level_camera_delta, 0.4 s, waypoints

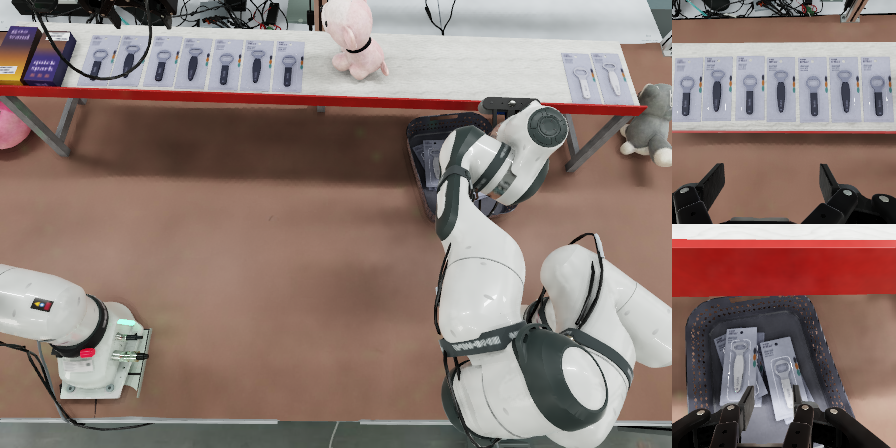R 391 880 581, 8 89 46, 100 -6 -6, 40. L -333 555 626, 0 97 24, 100 0 -2, 88. Camera 1075, 2 92 40, 100 -2 0

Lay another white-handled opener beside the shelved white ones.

R433611508499498498499 L500500500500500500501
